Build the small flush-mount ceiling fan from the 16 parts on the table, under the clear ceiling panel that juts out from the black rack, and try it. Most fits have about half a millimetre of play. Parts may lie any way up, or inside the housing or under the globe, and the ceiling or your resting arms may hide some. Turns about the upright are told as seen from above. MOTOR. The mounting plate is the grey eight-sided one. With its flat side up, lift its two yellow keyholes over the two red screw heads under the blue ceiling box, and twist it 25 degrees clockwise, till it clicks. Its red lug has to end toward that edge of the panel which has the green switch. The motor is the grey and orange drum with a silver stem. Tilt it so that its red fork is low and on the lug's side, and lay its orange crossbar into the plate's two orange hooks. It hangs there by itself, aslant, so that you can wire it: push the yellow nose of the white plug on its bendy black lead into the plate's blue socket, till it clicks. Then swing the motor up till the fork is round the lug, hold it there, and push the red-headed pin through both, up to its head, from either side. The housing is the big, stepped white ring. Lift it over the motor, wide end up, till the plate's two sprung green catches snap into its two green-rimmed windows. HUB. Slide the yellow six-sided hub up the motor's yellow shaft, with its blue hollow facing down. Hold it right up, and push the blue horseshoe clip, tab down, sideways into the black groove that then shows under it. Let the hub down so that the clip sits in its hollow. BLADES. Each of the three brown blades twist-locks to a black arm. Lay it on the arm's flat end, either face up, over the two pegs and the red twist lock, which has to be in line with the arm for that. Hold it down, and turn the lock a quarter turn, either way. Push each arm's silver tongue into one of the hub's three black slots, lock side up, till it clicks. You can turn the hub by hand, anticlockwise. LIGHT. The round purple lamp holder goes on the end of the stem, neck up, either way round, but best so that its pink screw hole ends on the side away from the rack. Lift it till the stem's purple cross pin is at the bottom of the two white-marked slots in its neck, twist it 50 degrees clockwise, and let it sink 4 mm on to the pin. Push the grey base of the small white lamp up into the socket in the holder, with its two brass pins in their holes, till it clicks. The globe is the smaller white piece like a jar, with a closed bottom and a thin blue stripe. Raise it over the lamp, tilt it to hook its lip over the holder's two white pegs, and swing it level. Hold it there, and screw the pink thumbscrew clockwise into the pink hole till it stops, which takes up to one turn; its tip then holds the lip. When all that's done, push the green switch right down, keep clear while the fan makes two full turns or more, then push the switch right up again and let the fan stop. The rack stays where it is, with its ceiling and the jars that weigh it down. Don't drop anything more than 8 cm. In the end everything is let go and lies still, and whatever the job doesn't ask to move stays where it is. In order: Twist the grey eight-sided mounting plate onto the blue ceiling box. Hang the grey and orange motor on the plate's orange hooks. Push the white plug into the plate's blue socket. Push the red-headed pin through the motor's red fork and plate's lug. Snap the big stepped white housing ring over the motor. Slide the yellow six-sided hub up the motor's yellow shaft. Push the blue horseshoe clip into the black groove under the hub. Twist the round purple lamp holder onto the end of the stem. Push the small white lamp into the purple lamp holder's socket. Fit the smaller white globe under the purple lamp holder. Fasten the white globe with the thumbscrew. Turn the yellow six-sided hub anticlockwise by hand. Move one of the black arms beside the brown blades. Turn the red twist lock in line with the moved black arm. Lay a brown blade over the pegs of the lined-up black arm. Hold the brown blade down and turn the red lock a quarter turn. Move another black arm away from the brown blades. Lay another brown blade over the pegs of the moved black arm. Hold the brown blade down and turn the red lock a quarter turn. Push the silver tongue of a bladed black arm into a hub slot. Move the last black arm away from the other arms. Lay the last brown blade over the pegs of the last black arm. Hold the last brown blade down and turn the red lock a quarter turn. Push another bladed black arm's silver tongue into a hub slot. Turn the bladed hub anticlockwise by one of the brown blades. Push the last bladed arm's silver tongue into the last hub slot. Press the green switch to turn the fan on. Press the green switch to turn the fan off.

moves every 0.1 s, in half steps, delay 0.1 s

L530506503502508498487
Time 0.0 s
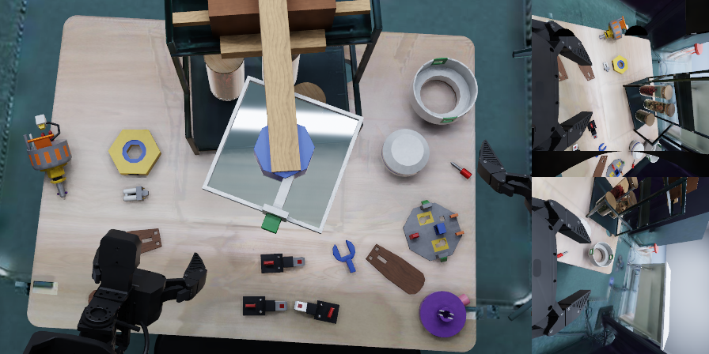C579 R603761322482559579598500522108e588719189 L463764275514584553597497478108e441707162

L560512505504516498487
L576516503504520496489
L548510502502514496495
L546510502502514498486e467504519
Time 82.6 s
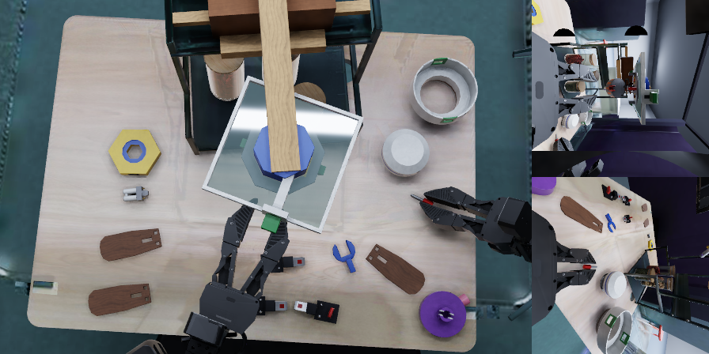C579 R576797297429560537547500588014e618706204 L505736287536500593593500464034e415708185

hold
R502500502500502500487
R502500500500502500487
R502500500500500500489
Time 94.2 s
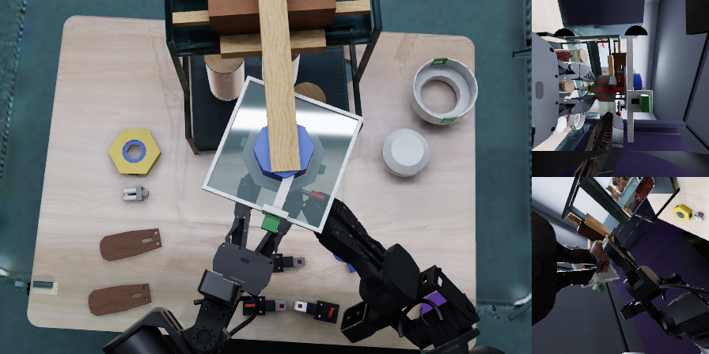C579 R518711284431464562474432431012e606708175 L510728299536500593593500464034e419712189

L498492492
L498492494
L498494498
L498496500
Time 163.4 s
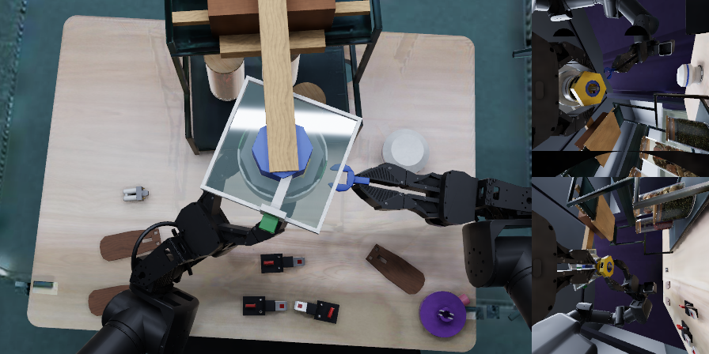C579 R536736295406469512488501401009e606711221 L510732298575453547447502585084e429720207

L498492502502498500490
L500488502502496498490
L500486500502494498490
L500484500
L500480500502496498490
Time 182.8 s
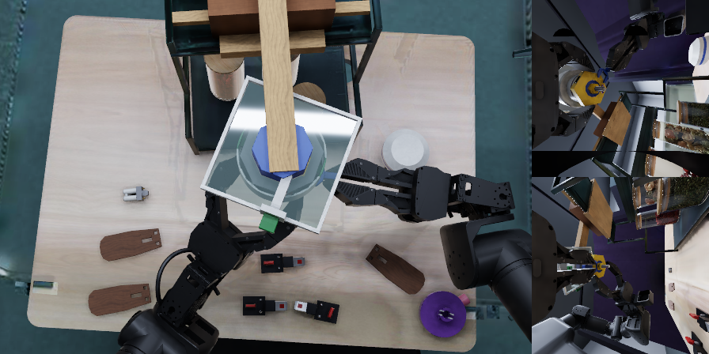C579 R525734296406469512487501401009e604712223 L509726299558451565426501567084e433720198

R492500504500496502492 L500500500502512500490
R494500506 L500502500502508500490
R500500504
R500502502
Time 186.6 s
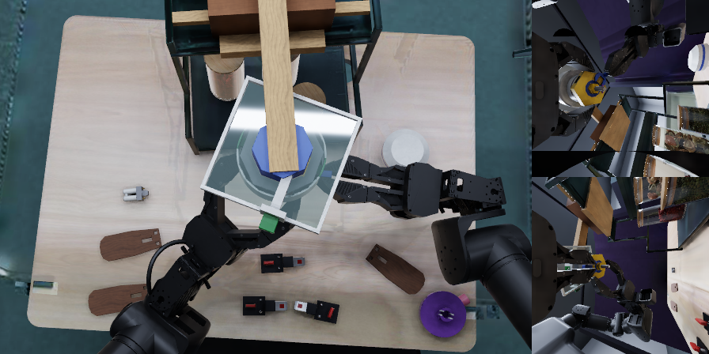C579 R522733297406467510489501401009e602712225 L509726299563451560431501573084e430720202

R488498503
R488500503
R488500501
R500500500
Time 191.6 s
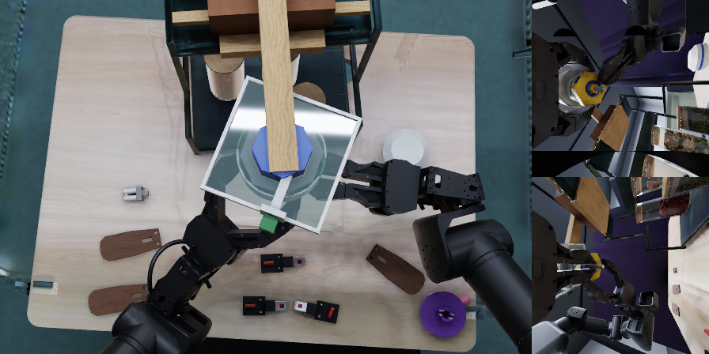C579 R514733298406467510489501401009e598713227 L509727299563450560431501573084e431720203

hold
hold
R500500498500500500492
R500500498500500500489
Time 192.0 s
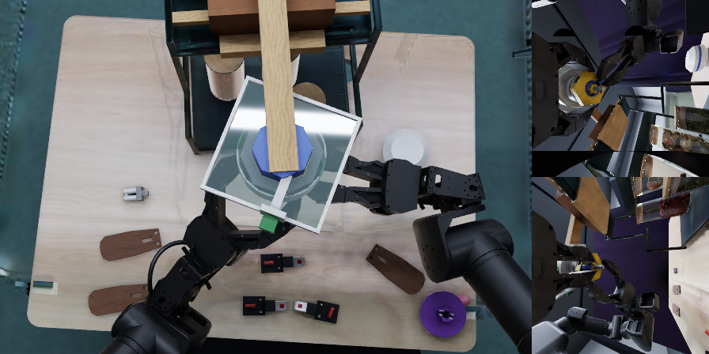C579 R514733298406467510489501401020e598713227 L509728299563451561431501573084e430720202

R500502498500500500491
hold
hold
hold
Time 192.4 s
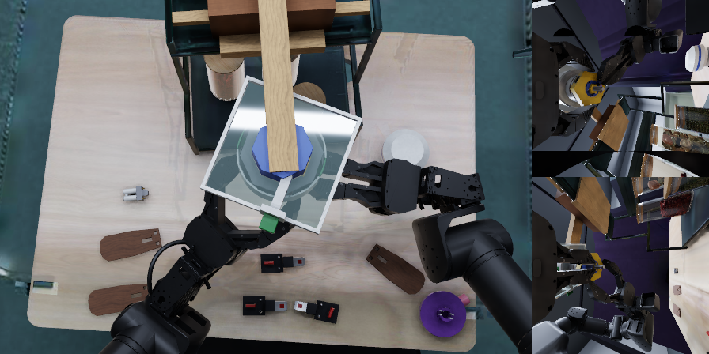C579 R514733298406467510489502401011e598713227 L509728299563451561431501573084e430720202

hold
R500502498498500500507 L500498500500500500514
R500502500498500500507 L500498500500500500511
R500502500500500500506 L498498500500500498509
hold
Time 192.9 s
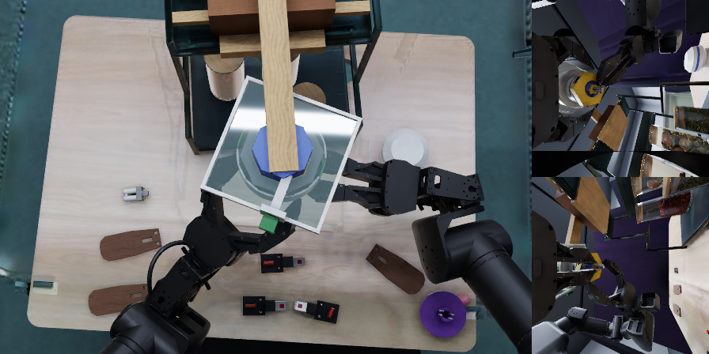C579 R514733298406467510489501401016e598713226 L509728299563452561431501573094e430720202

hold
L502496500
L502496500
R526510497 L483510483
R554522494 L464526466
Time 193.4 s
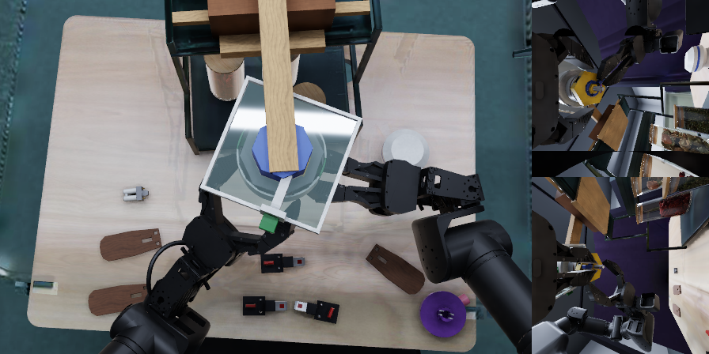C579 R515733298406467510489501401017e598713227 L509728298563451560431501573095e430720202

R568532497 L454542456
R566534495 L454542454
R544522498 L469530467
R544520496498502494500 L483526477492500494500
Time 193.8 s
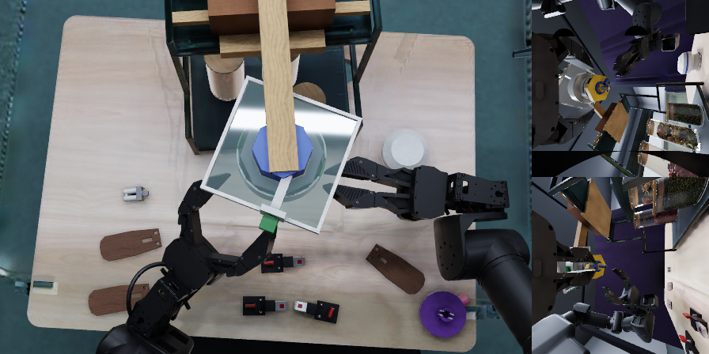C579 R527738296406467509490502401017e598713227 L500734291563451560431501573095e428719199

R558524489496502492500 L485520481483500487500
R548520492498502492500 L495516482488502491500
R527518485493504480516e567474479 L505510486483504487500e501496474
R519518477491504468516 L506510494475502479500e501494468
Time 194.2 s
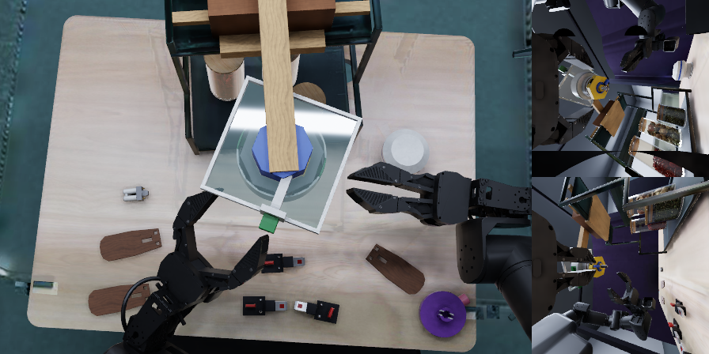C579 R535742296405472512487500401019e604711224 L497738287560453565432512572095e427718197

R530528457488500460520 L507510488469500473500
R526526457488502462512 L509510488469500473500
R530526457488504462507 L511510485469502475500
R530526455488504462500 L509510488469502475500
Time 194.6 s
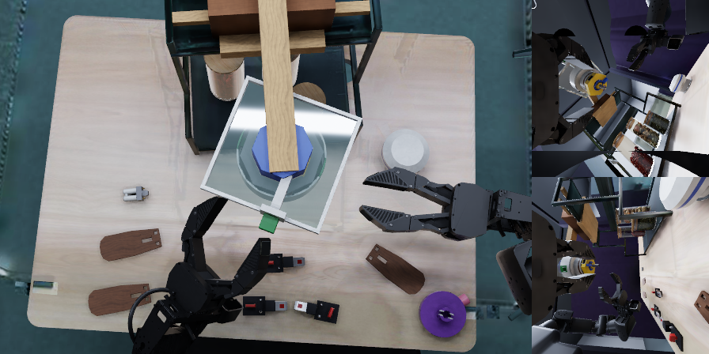C579 R540746291402499518482497402038e624699217 L498741286552458574436539567095e426717192

R532526453488504462500 L508510490471502475500
R532526453488504462500 L510510490471502475500
R534528452488504462500 L511510487469502475505
R534530452488504464500 L509510488469502473505
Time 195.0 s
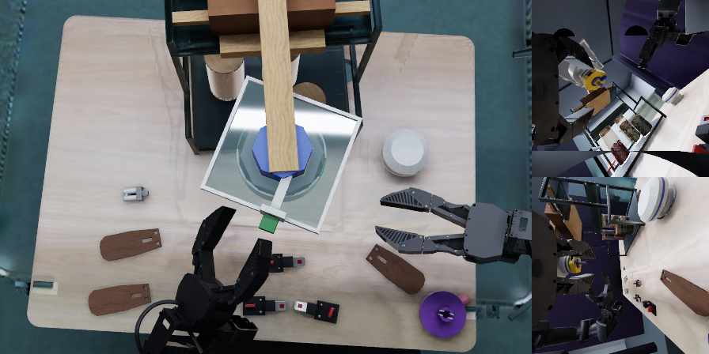C579 R547752284406527521476494403039e638683212 L499745285546467582445563556095e423714189

R536530450488504462500 L509510488471502473505
R536532450488504462500 L510508490471502475500
R536530450488504462500 L510510490469500475500
R536530450488504462500 L508510490469500475500
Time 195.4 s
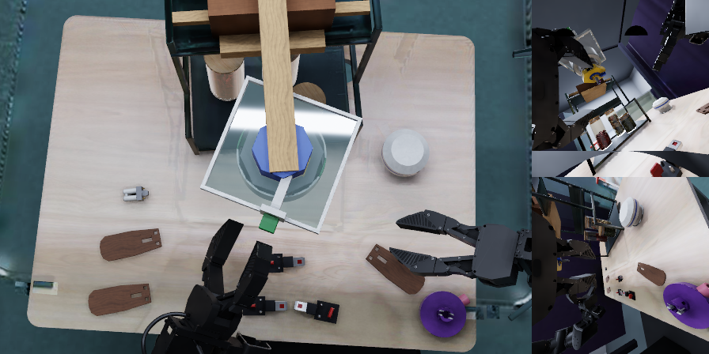C579 R555759276418552522470494405039e645668209 L500748283542479588459582539100e420712186

R538530450490504462500 L510510490469502473500
R540530450490506464500 L508510490471502473500
R542532448490506464500 L510506490471502475500
R542534448488506462500 L510508490469500475500
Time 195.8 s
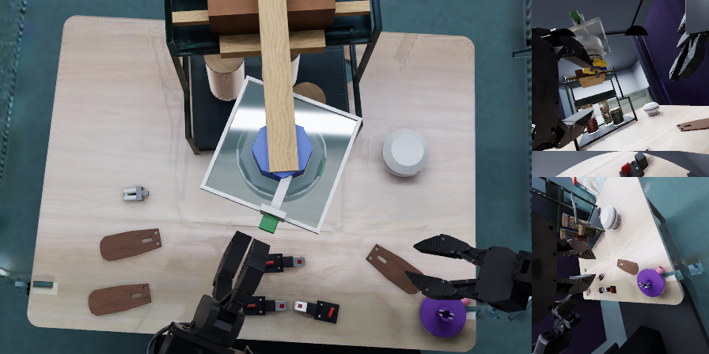C579 R563766267436574521464496407039e647659208 L501751281540492591475595519100e416709185

R540534446488506462500 L508508492471500475500
R538530450490504464500 L508510492471500475500
R519516471495502480500 L502502496483500485500
R519516471495504480500 L504500496483500485500
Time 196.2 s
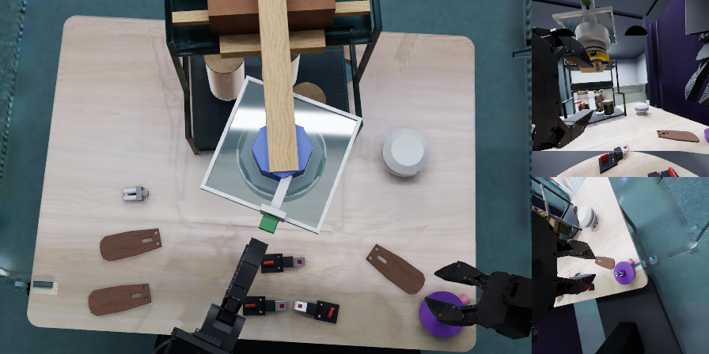C579 R572773257457589517460499408039e647658208 L503754279540505592491600499100e413706185

R536530460493506470500 L504510496475500479500
R517518469495502482500 L504502498483502487500
R517518469495502480500 L504502498483502487500
R536528462493504470500 L504510496477500481500
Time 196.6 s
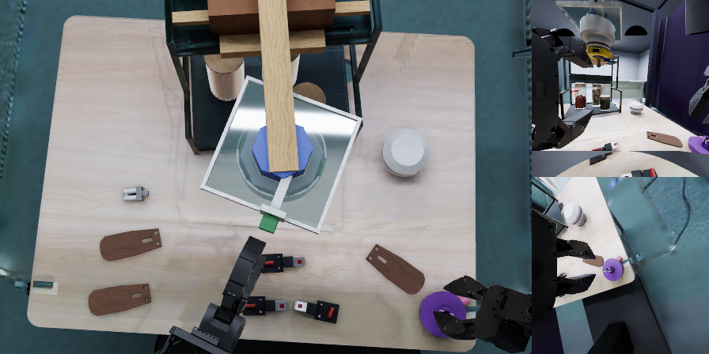C579 R578778251473595515457503410039e646663209 L503756278541513590502599485100e410704185

R515520469493502480500 L502502498483500485500
R500506490 L504502498481500485500
L506510494473500479500
L506508496471500475500
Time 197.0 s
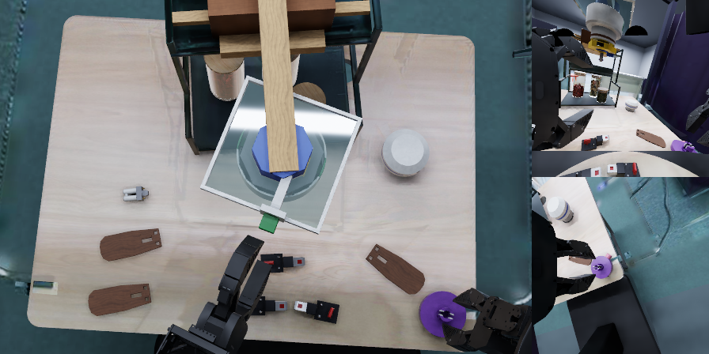C579 R581781247485598512456504410039e644669210 L504758276544522587514594469100e407702186

L504508496473500475500
L504508496473500477500
L504510494471500477500
L506508496471500475500
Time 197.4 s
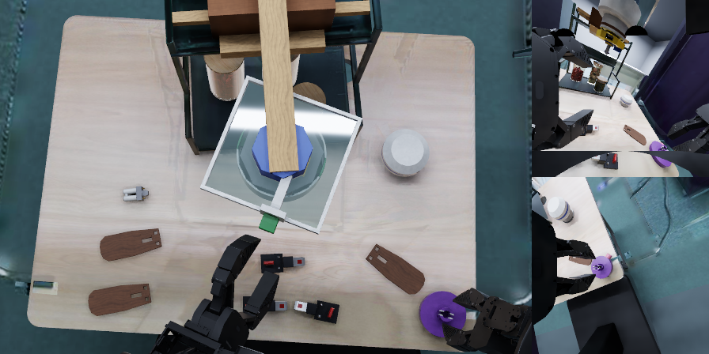C579 R581781247485598512456504410039e644669210 L505762274548533581529581449100e404700187

L506508496471500475500
L504510496471502477500
L504510496471502477500
L500512498475500479500
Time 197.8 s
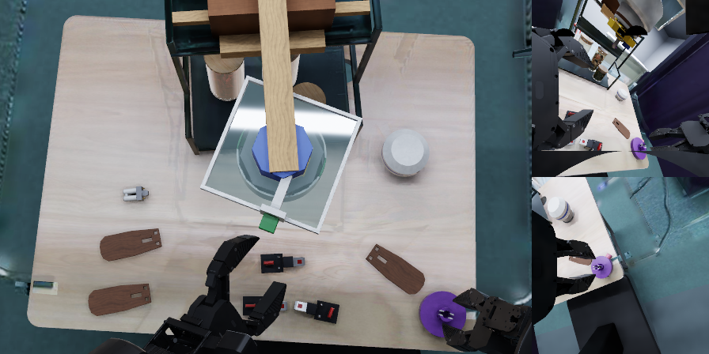C579 R581781247485598512456505410039e644669210 L507764272556541572542561433100e402698189

L500510498479500483500
L500512498481500487500
L500510498483500487500
L502508498483500487500
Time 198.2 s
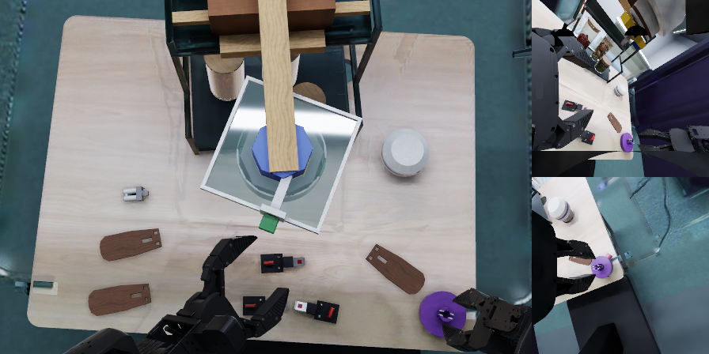C579 R581781247485598512456505410039e644669210 L508766271562545565548544424100e401698190

L502508500481500487500
L500504502488500491500
L498502506
hold
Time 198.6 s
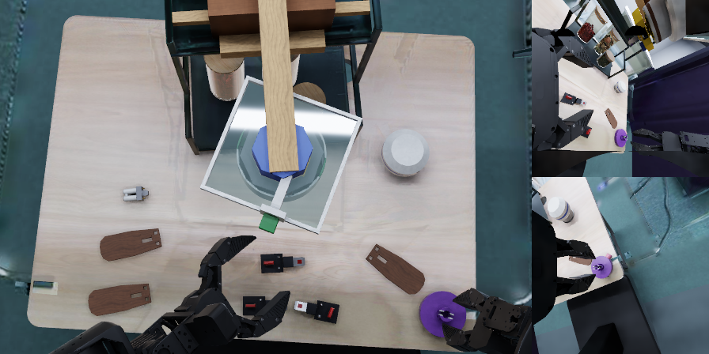C579 R581781247485598512456505410039e644669210 L508768270565546560551532420100e401698190

hold
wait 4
R500522500502504502500
R498538502502506504500
R500542494
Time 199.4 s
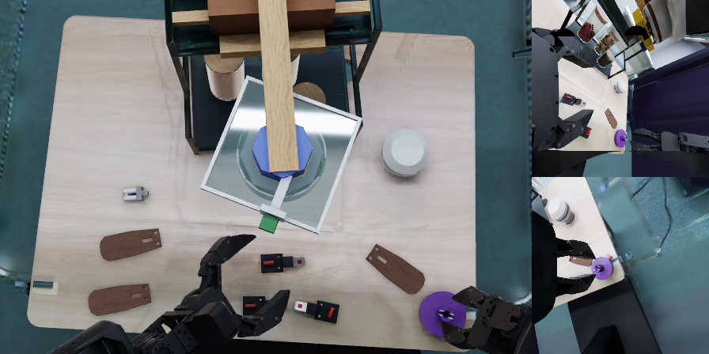C579 R581783248484598514455506411039e644670210 L508768270565546560551532420100e401698190

R496534494500504502500
R496530496
R498526496
R496520496
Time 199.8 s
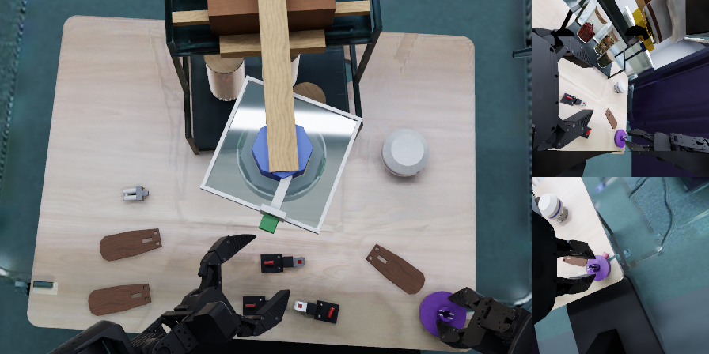C579 R581789248483597515452506412039e643673209 L508768270565546560551532420100e401698190

R496516496500502502500
R496516498
R498518498
R496516498
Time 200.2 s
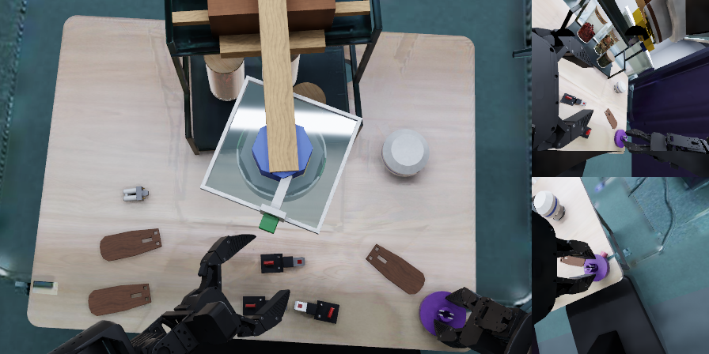C579 R581792248483597516452506413039e642675209 L508768270565546560551532420100e401698190

R496510498
R498506498498500500484
R498504498498500500484
R500502498500500500487
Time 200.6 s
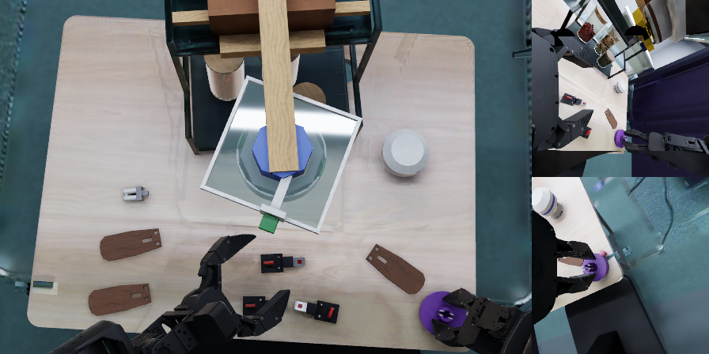C579 R580793248483597515452505413033e642676209 L508768270565546560551532420100e401698190

R500502498500500500495
hold
hold
hold
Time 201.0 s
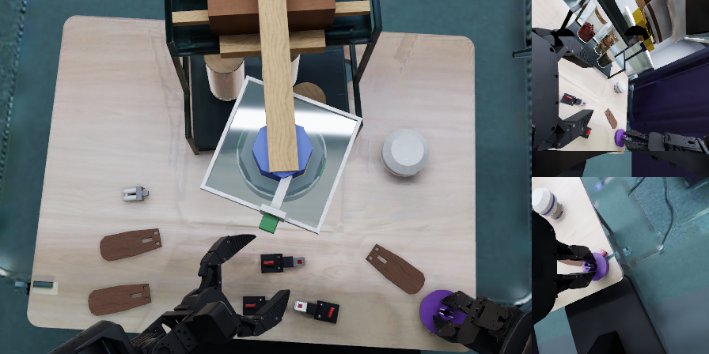C579 R580794248483597515452505413024e642676209 L508768270565546560551532420100e401698190

hold
R500502498500498500485
R500502498500500500486
R500500498500500500486
hold
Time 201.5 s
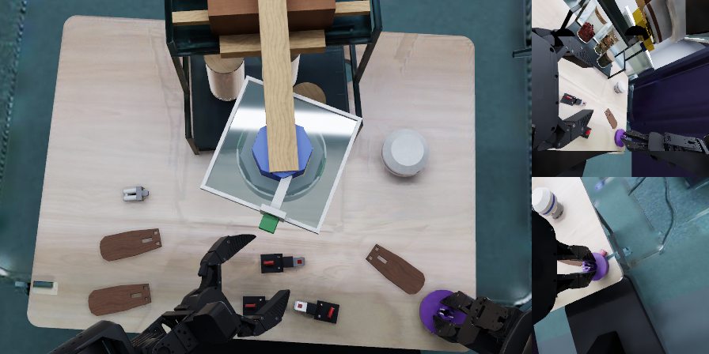C579 R580794248483597515452505413024e642676209 L508768270565546560551532420100e401698190

hold
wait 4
R498476498
R498450500
R475444519500508508490
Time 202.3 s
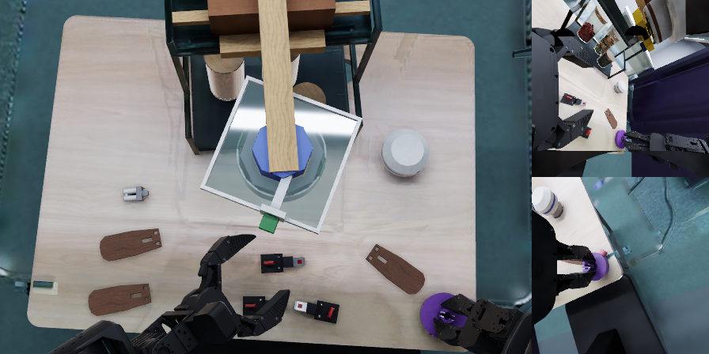C579 R580791246483597514452504412024e642675209 L508768270565546560551532420100e401698190

R453452532499514512490
R463472528500510508490
R455480532500510510490
R443482531497516514490
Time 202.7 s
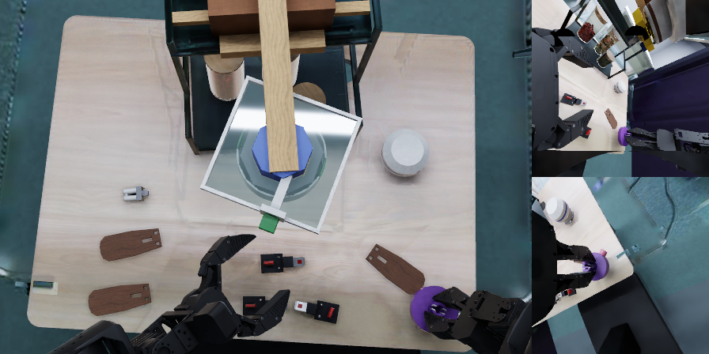C579 R573783249478597514446500416024e642675210 L508768270565546560551532420100e401698190

R432480541499520516490
R434480541499520516490
R432480537497518516490
R436480539499518516490
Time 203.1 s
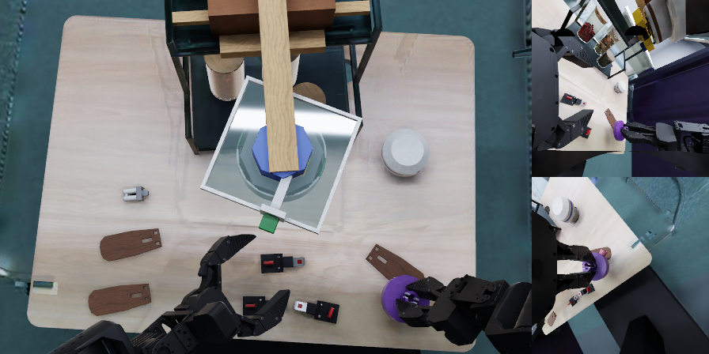C579 R560780255470594514436490424024e639682212 L508768270565546560551532420100e401698190

R434480539499520516490
R434480537497520516490
R431480533497520516490
R434480537497520516490
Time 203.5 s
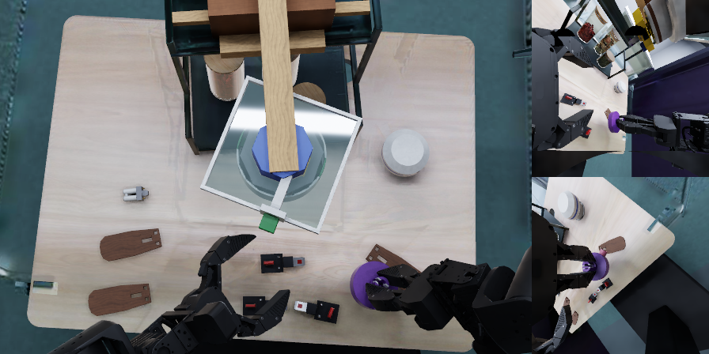C579 R547776261462591516428481433024e633690214 L508768270565546560551532420100e401698190

R431480535497520518490
R434480537497518516490
R433480533497518516490
R431478535497520518490
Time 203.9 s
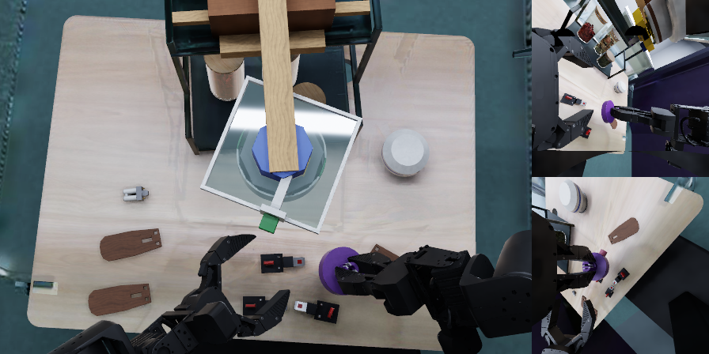C579 R534773266454587519422471444024e628697215 L508768270565546560551532420100e401698190

R437480531497518516490
R461488520496512510490
R467488517498510508490
R469488519498510508490
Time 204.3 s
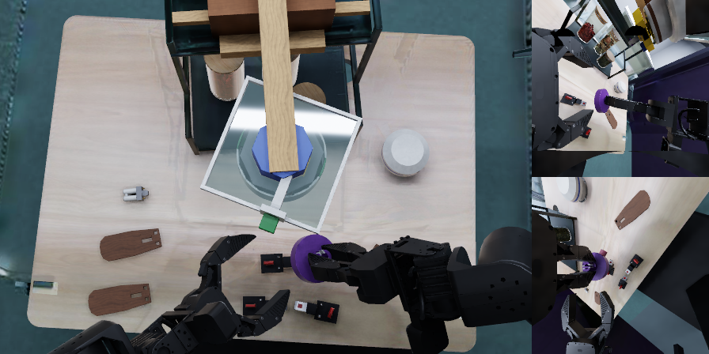C579 R524770271448583522420463453024e622702216 L508768270565546560551532420100e401698190

R467488515498508508490
R475492515498508506490
R479492513498506506490
R482494511498506504490
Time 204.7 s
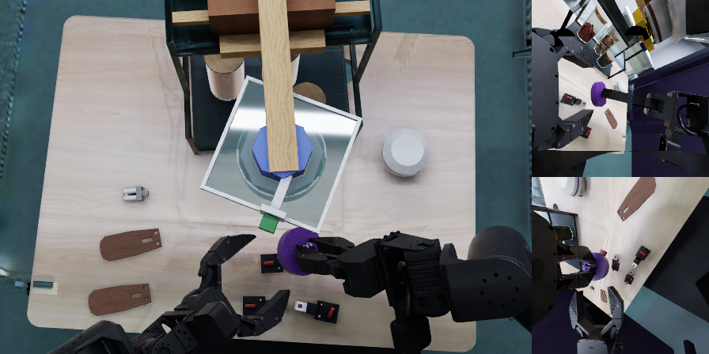C579 R518769273446581524419458458024e619704216 L508768270565546560551532420100e401698190

R486494509e486512495
R486494509500504504490
R488494509
R490496508500504504490
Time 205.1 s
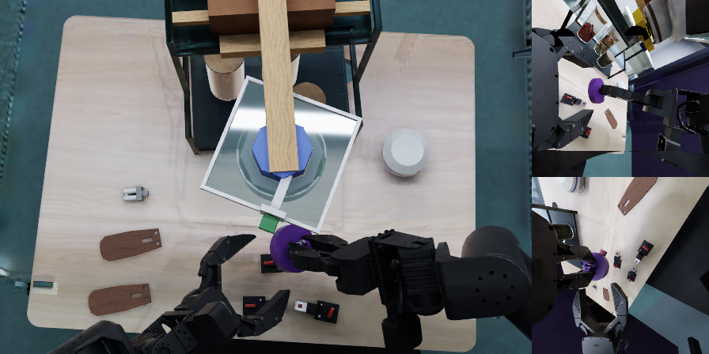C579 R516768274445580525419457460024e617706215 L508768270565546560551532420100e401698190

R488494509
R492496506
R496496506
R498498506
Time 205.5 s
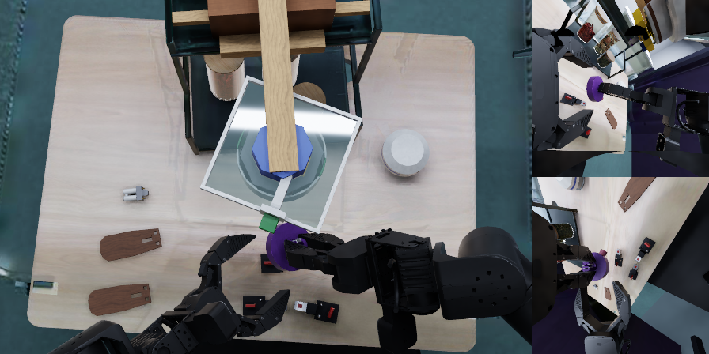C579 R514768275444579525419455461024e616707215 L508768270565546560551532420100e401698190

R498498504
R498496504
R498496504
R498496504
R498496504
R498496504
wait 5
L513508513
L525516525502498500500
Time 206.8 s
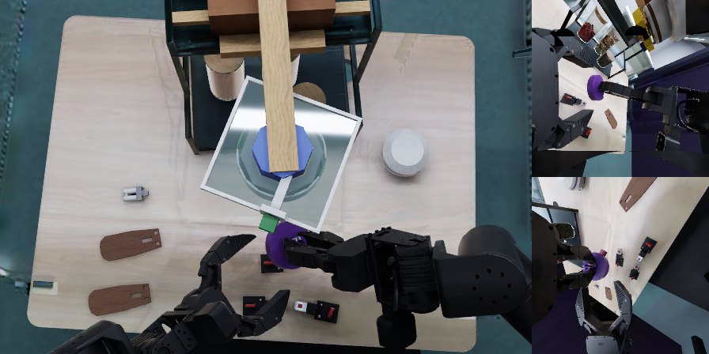C579 R514767276444579526419455461024e616707215 L509768271565546560551532420100e402699190

L525516525
L521516517
L517514515
L515512511
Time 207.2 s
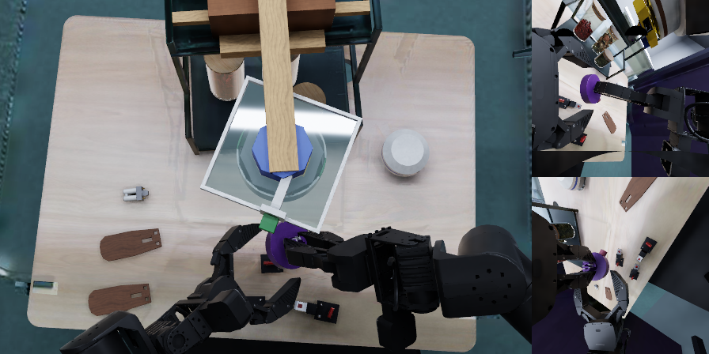C579 R514767276444579526419455461024e616707215 L513770276565545561552532421100e407704191

L510510510
L508508508
L504506504
L506506502
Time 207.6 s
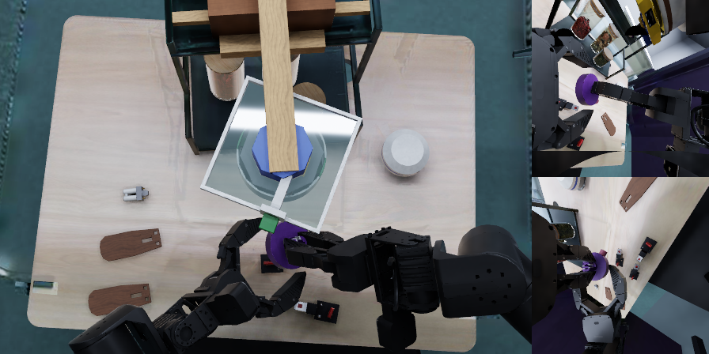C579 R514767276444579526419455461024e616707215 L515772278565545561552532421100e409707192

L506506502
L508506504
L506508504
L506506502
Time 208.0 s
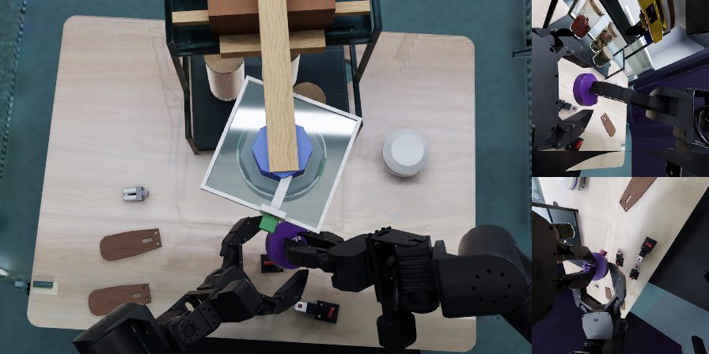C579 R514767276444579526419455461024e616707215 L516772279565545561552532421100e411708193

L502504500500498500482
L502504498500498500482
L502504496500500500485
L502504496500502500494
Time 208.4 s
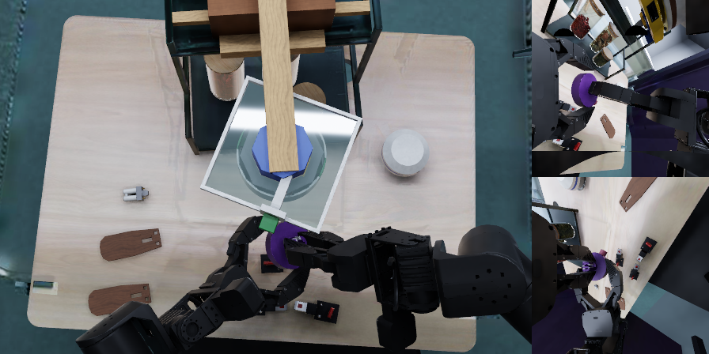C579 R514767276444579526419455461024e616707215 L517773280564545562553533422086e412708193

L500502496
hold
hold
L500500498500500500482
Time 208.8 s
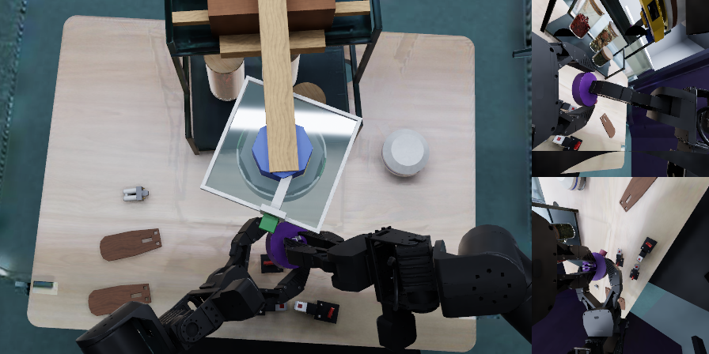C579 R514767276444579526419455461024e616707215 L517773279565545562553532421083e412708193

L500500498500500500482
L500500498500500500486
L500500500500500500486
L498500500500500500486
L498500500
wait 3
R500502498500502500509
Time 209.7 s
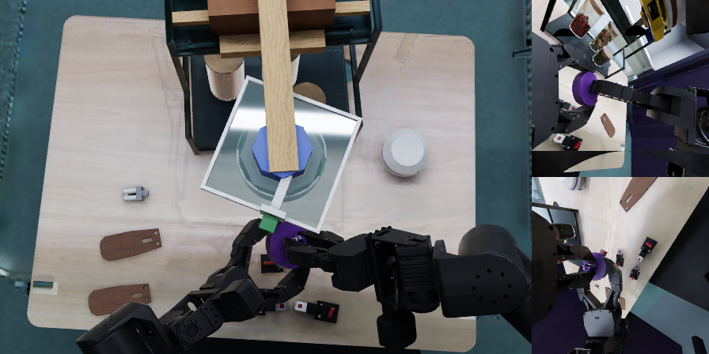C579 R514767276444579526419455461024e616707215 L517773279565545562553532421080e411708193

hold
hold
hold
hold
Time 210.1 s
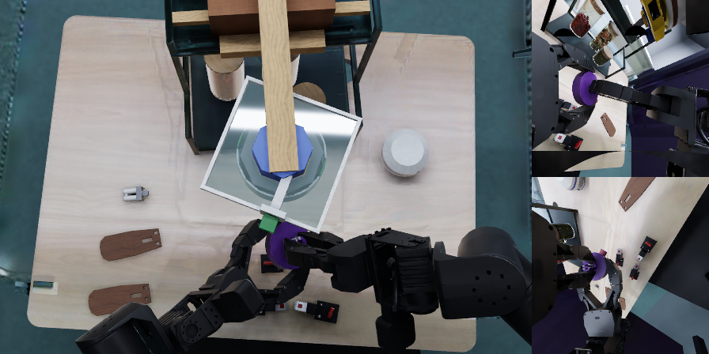C579 R514767276444579526419455462024e616707215 L517773279565545561552532421080e411708193

R500500500500500500514
R500500500500500500511
R500500502500500500509
hold
